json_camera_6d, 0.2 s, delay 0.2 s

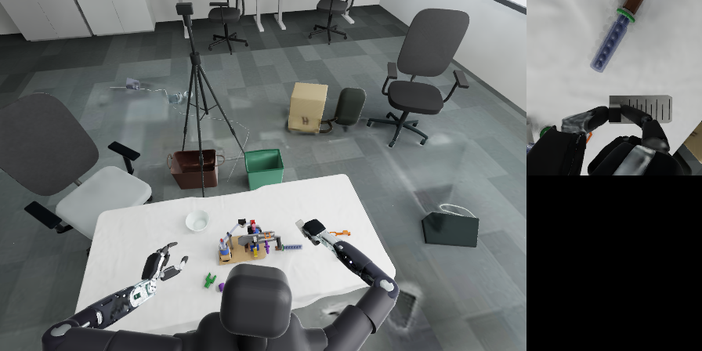R 198 271 1167, -2 34 94, -56 -78 27, 13, tips 17 22 127, 21 67 145, 6 38 86, -11 34 83, -29 33 81. L -320 287 982, 54 -33 77, -58 -82 5, 52, tips -35 -1 128, -36 79 145, -11 34 84, 6 36 82, 22 39 80. Camera 1186, 0 -63 -78
{"right": {"position": [0.198, 0.271, 1.167], "rotation": [-0.828, 0.521, -0.210, -0.561, -0.782, 0.272], "gripper": 0.013, "thumb": [0.017, 0.022, 0.127], "index": [0.021, 0.067, 0.145], "middle": [0.006, 0.038, 0.086], "ring": [-0.011, 0.034, 0.083], "little": [-0.029, 0.033, 0.081]}, "left": {"position": [-0.320, 0.287, 0.982], "rotation": [-0.610, 0.474, 0.635, -0.577, -0.815, 0.054], "gripper": 0.052, "thumb": [-0.035, -0.001, 0.128], "index": [-0.036, 0.079, 0.145], "middle": [-0.011, 0.034, 0.084], "ring": [0.006, 0.036, 0.082], "little": [0.022, 0.039, 0.080]}}

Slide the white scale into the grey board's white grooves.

{"right": {"position": [0.178, 0.263, 1.116], "rotation": [-0.538, 0.841, 0.062, -0.842, -0.539, 0.001], "gripper": 0.000, "thumb": [0.017, 0.022, 0.127], "index": [0.021, 0.067, 0.145], "middle": [0.006, 0.038, 0.086], "ring": [-0.011, 0.034, 0.083], "little": [-0.029, 0.033, 0.081]}, "left": {"position": [-0.320, 0.287, 0.982], "rotation": [-0.610, 0.476, 0.634, -0.578, -0.814, 0.055], "gripper": 0.059, "thumb": [-0.035, -0.001, 0.128], "index": [-0.036, 0.079, 0.145], "middle": [-0.011, 0.034, 0.084], "ring": [0.006, 0.036, 0.082], "little": [0.022, 0.039, 0.080]}}
